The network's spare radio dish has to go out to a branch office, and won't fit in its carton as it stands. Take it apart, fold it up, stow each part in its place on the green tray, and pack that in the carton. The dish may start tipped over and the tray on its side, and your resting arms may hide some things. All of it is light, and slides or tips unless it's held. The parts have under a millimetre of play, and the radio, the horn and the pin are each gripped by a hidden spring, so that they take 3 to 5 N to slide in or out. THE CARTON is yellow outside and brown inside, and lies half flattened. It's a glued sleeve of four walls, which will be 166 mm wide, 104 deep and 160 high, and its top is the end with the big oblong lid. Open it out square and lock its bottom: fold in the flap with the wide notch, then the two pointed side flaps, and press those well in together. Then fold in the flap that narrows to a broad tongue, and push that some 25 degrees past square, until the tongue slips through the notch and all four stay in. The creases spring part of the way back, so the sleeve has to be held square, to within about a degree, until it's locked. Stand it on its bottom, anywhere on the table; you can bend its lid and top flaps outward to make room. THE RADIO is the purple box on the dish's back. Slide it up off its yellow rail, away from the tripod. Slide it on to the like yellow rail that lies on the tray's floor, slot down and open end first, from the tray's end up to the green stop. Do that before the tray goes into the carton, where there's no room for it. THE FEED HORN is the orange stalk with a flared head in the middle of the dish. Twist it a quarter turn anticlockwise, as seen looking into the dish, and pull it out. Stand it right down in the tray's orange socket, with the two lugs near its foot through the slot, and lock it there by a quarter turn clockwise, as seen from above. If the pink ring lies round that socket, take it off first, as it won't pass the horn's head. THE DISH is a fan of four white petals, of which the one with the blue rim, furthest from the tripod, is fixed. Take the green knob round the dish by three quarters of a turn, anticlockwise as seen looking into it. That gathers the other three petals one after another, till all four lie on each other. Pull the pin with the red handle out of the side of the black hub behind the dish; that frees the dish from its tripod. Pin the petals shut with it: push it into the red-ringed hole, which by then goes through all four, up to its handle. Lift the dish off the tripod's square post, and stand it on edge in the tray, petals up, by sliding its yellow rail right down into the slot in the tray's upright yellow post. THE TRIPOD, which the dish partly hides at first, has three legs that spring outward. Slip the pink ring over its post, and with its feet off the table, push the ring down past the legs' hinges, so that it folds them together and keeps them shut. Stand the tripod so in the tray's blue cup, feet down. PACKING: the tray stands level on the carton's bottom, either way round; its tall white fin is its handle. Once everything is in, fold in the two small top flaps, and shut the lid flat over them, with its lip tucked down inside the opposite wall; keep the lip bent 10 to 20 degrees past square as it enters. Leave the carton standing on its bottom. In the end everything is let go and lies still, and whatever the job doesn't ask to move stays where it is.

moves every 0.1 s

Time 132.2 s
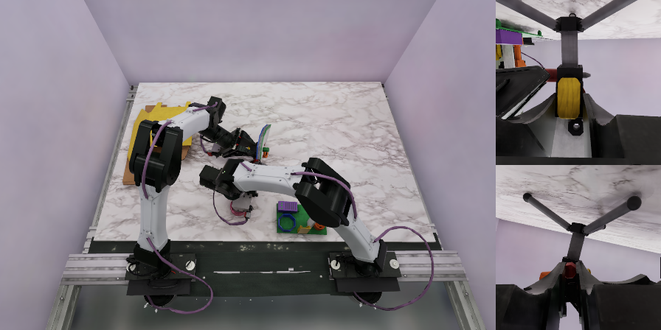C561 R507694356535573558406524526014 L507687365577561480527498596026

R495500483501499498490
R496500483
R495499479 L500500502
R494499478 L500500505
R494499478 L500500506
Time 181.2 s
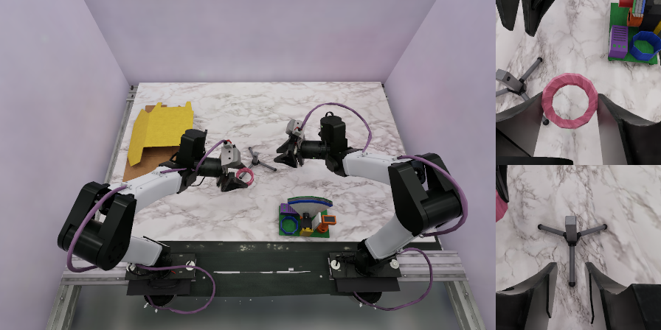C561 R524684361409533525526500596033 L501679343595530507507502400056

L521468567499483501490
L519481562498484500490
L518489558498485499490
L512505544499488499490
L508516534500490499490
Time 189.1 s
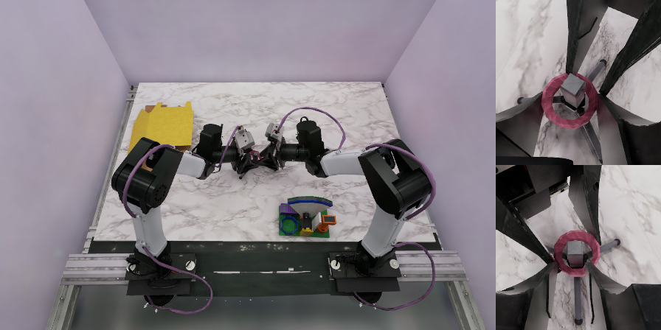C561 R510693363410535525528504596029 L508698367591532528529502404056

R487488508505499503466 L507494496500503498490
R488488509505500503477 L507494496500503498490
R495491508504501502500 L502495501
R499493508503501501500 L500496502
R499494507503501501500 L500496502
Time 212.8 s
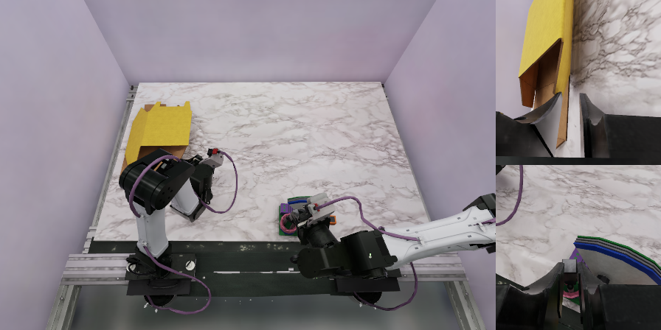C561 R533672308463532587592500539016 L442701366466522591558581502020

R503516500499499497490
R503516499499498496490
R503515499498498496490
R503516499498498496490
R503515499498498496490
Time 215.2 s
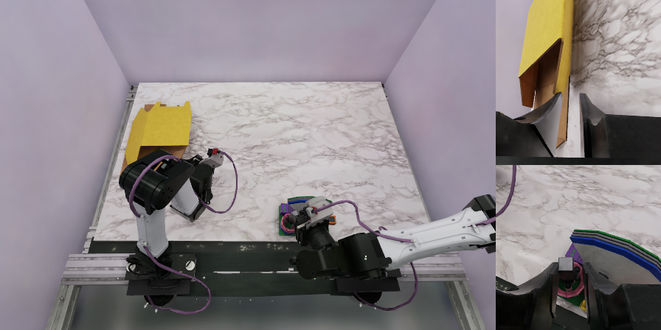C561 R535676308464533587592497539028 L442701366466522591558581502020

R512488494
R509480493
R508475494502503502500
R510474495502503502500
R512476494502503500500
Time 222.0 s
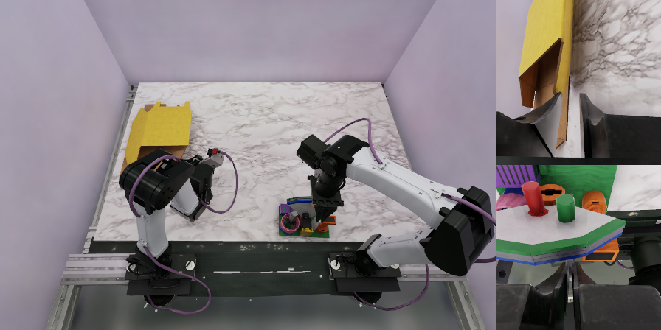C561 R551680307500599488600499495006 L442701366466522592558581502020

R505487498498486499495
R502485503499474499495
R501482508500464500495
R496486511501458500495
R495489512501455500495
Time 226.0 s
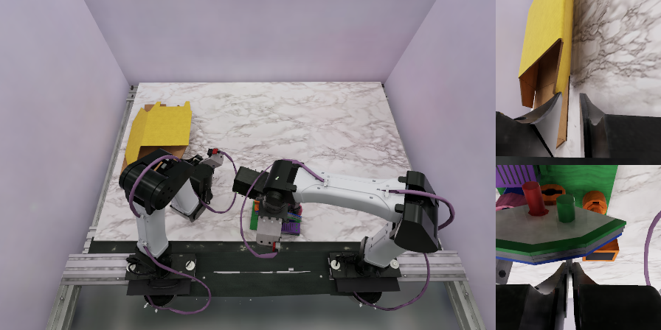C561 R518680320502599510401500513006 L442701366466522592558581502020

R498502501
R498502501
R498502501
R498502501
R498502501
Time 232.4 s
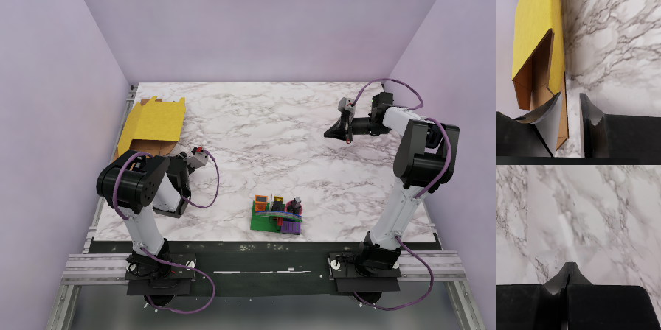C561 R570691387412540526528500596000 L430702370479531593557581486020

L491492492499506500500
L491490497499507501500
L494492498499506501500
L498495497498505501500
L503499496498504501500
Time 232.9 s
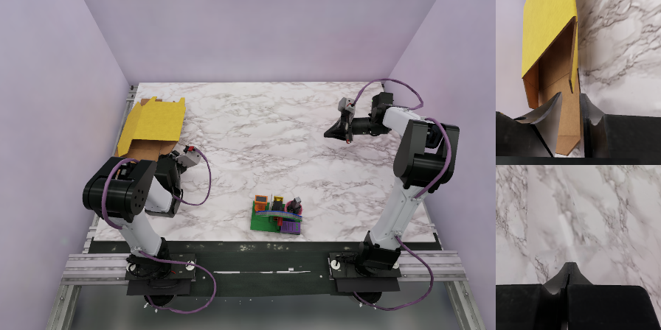C561 R570691387412540526528500596000 L425699370481531593557581485020

L505501495498504501500
L503499496
L503498496
L502498496
L501499496
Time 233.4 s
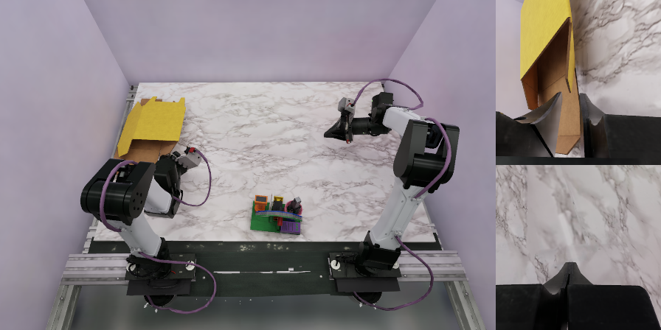C561 R570691387412540526528500596000 L426700369484532593556581482020

L501500498
hold
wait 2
L501500506499502500500
L501501511498503499500
L500501518498503499500
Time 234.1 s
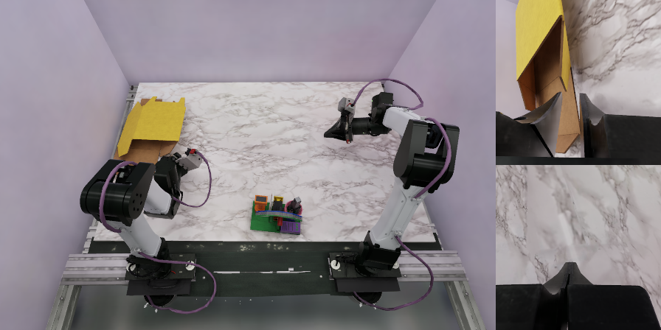C561 R570691387412540526528500596000 L427701369486534593555580478020

L497499524501501499500
L495500527
L495506525
L495509524502499500500
L494504526505500500500
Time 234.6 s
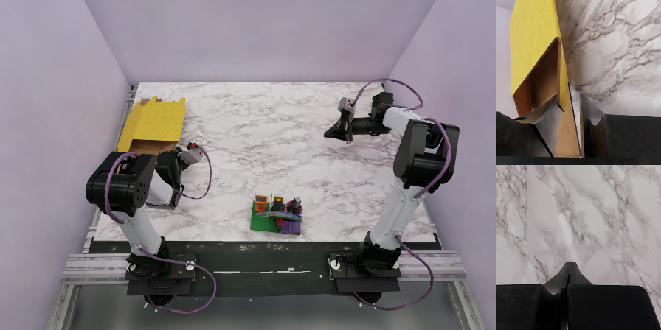C561 R570691388412540526528499596000 L427703376488535593555580477020

L494502527506500499500
L494500527507500499500
L496496523507500499500
L496496521507500499500
L495496518507500499500
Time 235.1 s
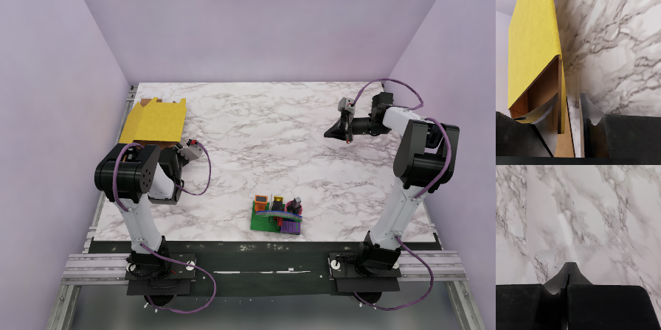C561 R570691388412540526528499596000 L426705381489533594556580479020

L495496519507500499500
L494496517507500500500
L495495517507500500500
L495495517507500500500
L495496517506499499500
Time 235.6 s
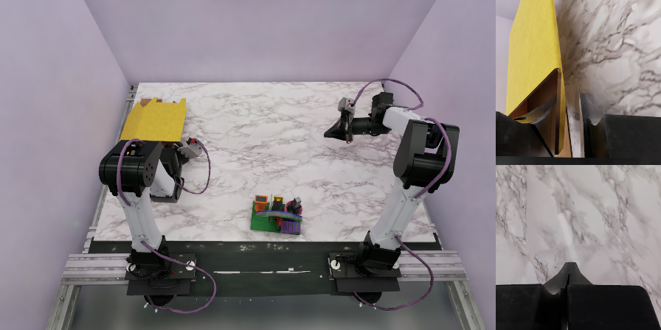C561 R570691388412540526528499596000 L426706385490530595556581481020

L495495515506499499500
L495495512505499499500
L495496509504499499500
L495497508504499499500
L495497508503499500500
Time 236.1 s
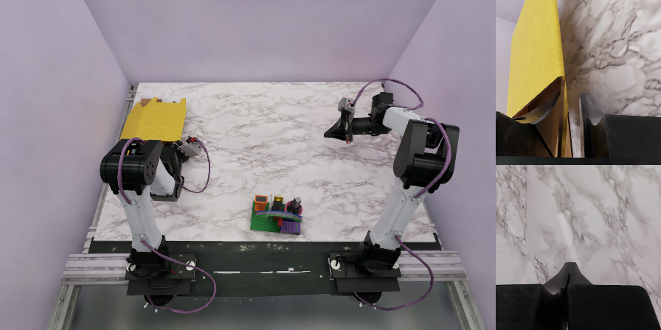C561 R570691388412540526528499596000 L426706386490528595556581482020

L495497508503499500500
L496497506503499500500
L498497504
hold
hold
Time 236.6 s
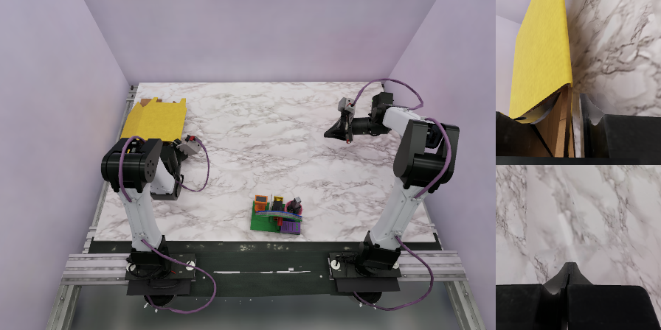C561 R570691388412540526528499596000 L425705388489526596556581485020

hold
hold
hold
L501500500503498499480
L502500500506497499480
L501501500505496499488
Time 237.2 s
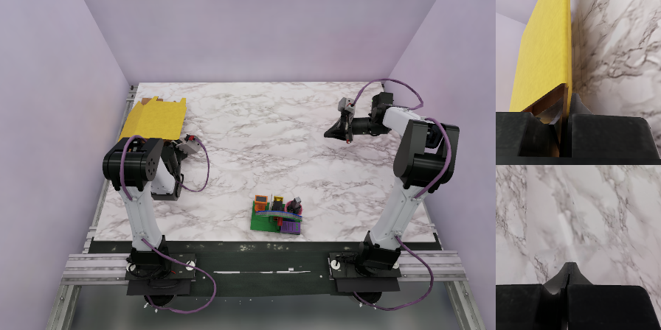C561 R570691388412540526528499596000 L424704389488521597556582489003

L502504498502498499500
L503503497
L503503497
L503504497
L503504497
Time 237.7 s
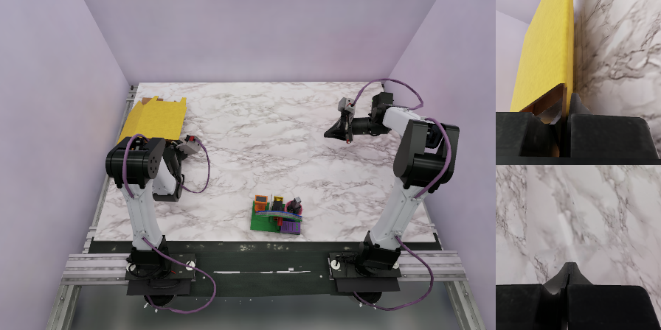C561 R570691388412540526528499596000 L424704389486519597556582492003

L503505497
L503505497
L502505497
L501505497
L500505497
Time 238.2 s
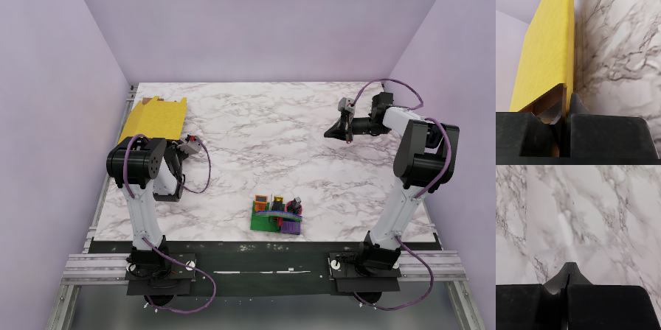C561 R570691388412540526528499596000 L424704389486519597556582492003

L500505497
L500505497
L500505497
L500504497
L500504498
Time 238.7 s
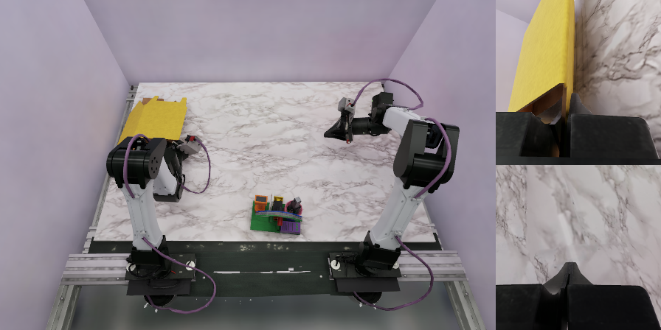C561 R570691388412540526528499596000 L424704388486519597557582493003

L500504498
L500504498
L500504498
L500504499
L500504499
L500504499
L500504499
L500504499
L500504499
L500504499
L500504499
L500504499
L500504499
L501508498496500489498
L503513497493501479498
L502510497493502469498
L502508497493503463498
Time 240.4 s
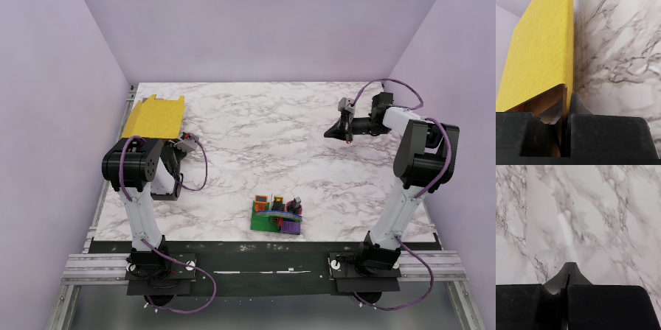C561 R570691388412540526528499596000 L424704389487520597566575493003

L503506497493504461498
L504504497494505460498
L507503497494506460498
L509503497495508460498
L515503495494511461498
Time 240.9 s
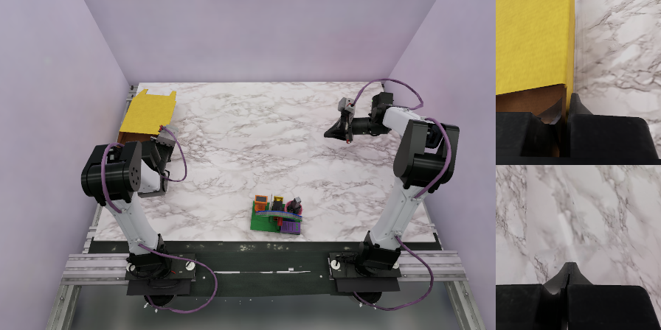C561 R570691388412540526528499596000 L421701388498525597590543491003

L519503492494513461498
L529504488492518465498
L537505484491522467498
L552505479491529476498
L563506475492534483498
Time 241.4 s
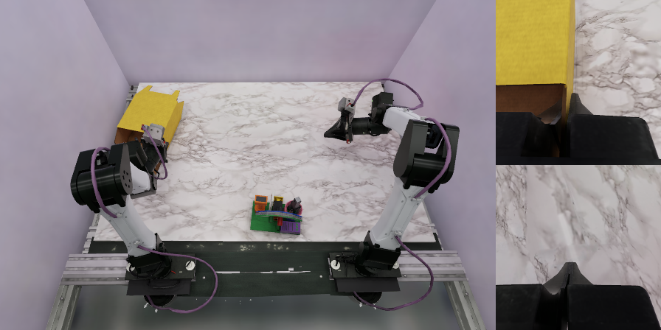C561 R570691388412540526528499596000 L426700386523525594596510474003

L571507471492537489498
L575508468493538493498
L577509466494539496498
L575509465494540497498
L572510466494540498498
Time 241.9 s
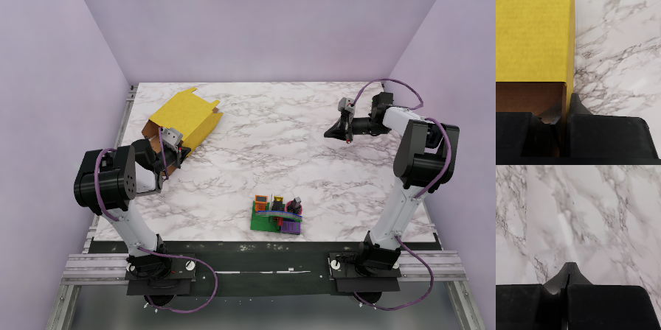C561 R570691388412540526528499596000 L448700379559526577579504438003

L569510467494539498498
L567510470493539498498
L565510472493538499498
L562509479495537499498
L559507484497535500498
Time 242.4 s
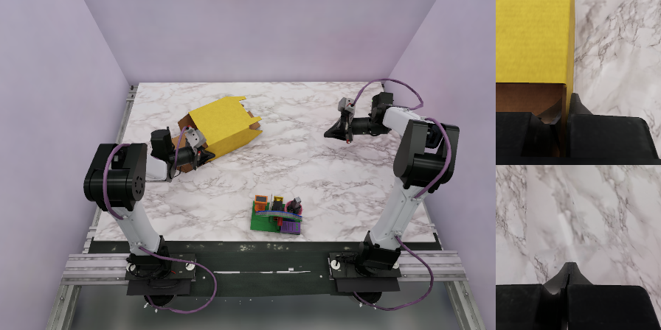C561 R570691388412540526528499596000 L472700373586527544545500411003

L559505490499534500498
L558503494500532500498
L555503496500531500498
L551503496501529500498
L539502496501524500498
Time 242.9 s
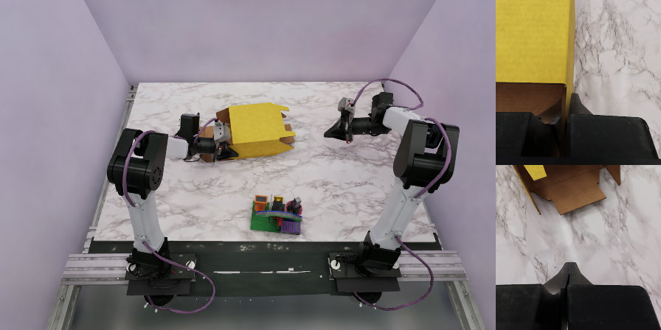C561 R570691388412540526528499596000 L492700373596527511512499401003

L529502495502519500498
L516502495502512500498
L508502496502507500498
L504502498503504499498
L503502499503503499498
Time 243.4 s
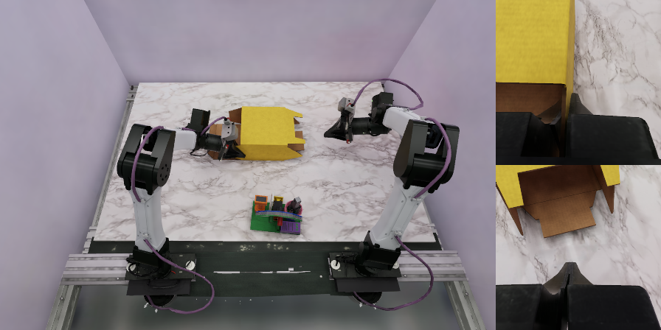C561 R570691388412540526528499596000 L498700372596528497497498400003

L504502500503502499498
L504502500503502499498
L503502501
L503501501
L503502501
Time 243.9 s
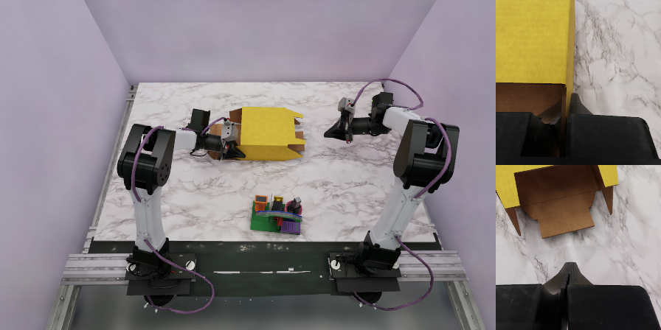C561 R570691388412540526528499596000 L498700372596527496496499400003

L503502502
L503502502
L502502502
L501502502
L501502502
L501502502
R492491493498500500500 L501502502
R484483487497499501500 L501502502
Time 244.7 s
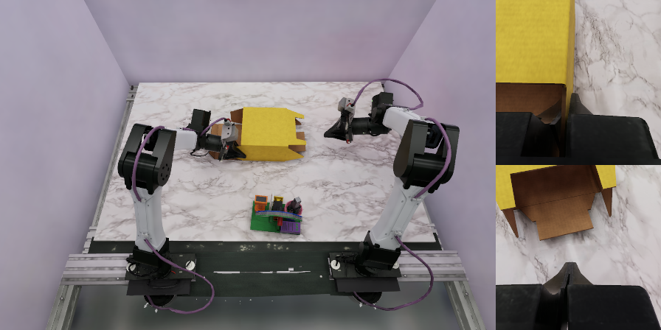C561 R570691387412540526528500596000 L499700372596526495495500400003

R476471481497498500500 L501502502
R470460476 L500502502
R467455476500498500500 L500502502
R467458477501499500500 L500502502
R465472482502500500500 L500502502
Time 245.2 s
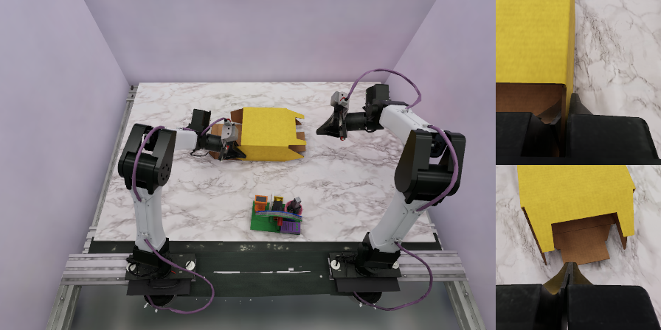C561 R558677381411539522524499597000 L499700372596526495495500400003

R463485487502500500500 L500502502
R469501492503500500500 L500502502
R476511499504501500500 L500502502
R487524504505502499500 L500502502
R492532508505503499500 L500502502
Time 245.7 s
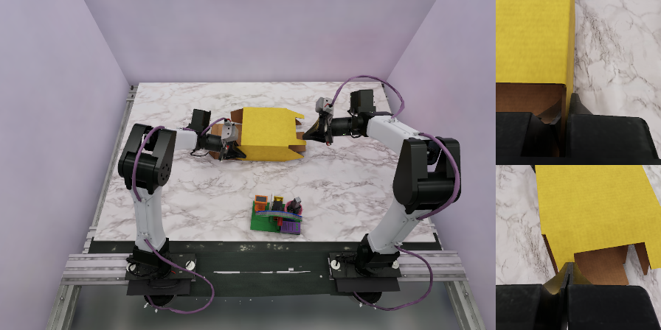C561 R547680377409537520521498598000 L499700372596526495495500400003

R487535509504504499500 L500502502
R479540508501504499500 L500502502
R481532506500504499500 L500502502
R476525502499502499500 L500502502
R472520497498501499500 L500502502
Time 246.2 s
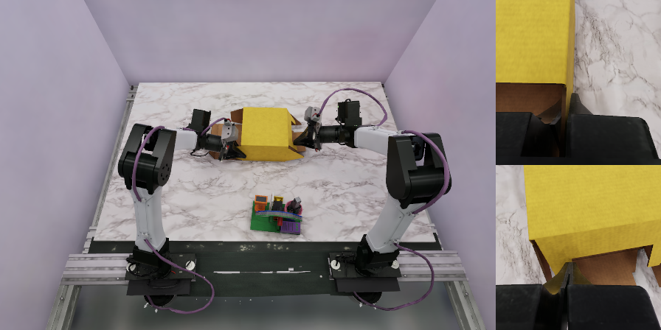C561 R541690378410537522522497597000 L499700372596526495495500400003

R484517491497499500500 L500502502
R498515485497497501500 L500502502
R520510484496497502500 L500502502
R535506484497497503500 L500502502
R534504486497498503500 L500502502
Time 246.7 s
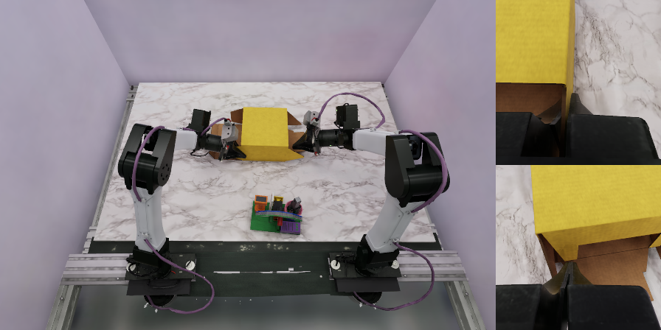C561 R541693376409537519520499598000 L499700372596526495495500400003

R531501487499500502500 L500502502
R524497487501499501500 L500502502
R513496478503499501500 L500502502
R507495470504500501500 L500502502
R497500469505501501500 L500502502
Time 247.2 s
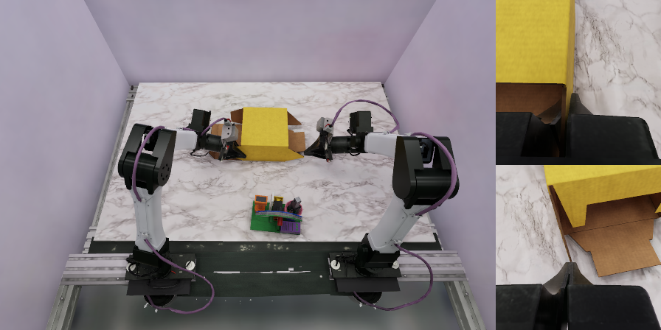C561 R551695369410538521523501597000 L499700372596526495495500400003

R488503476506500502500 L500502502
R485510493504500502500 L500502502
R483517501501499501500 L500502502
R490513521499500500500 L500502502
R498512533497502500500 L500502502
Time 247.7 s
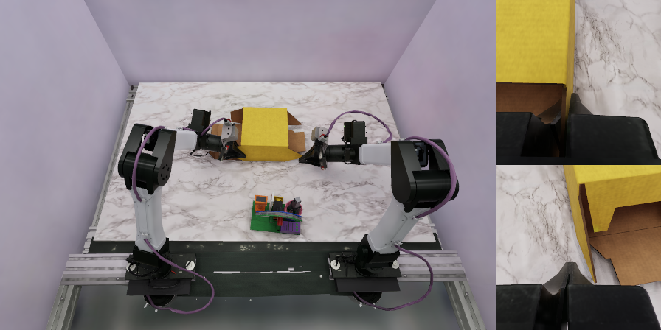C561 R546699366409535520521501598000 L499700372596526495495500400003

R494504544499503499500 L500502502
R486498544501503499500 L500502502
R482498533500503499500 L500502502
R475501524501502499500 L500502502
R471502517501500499500 L500502502
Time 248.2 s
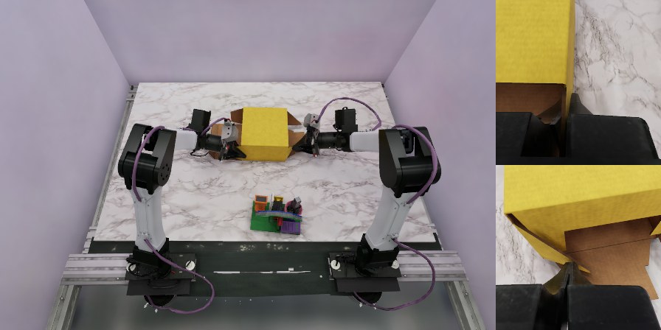C561 R541700379409535520522502597000 L499700372596526495495500400003

R486502509 L500502502
R502501503500499499500 L500502502
R524497503499501499500 L500502502
R536493504498502499500 L500502502
R540486516499504500500 L500502502
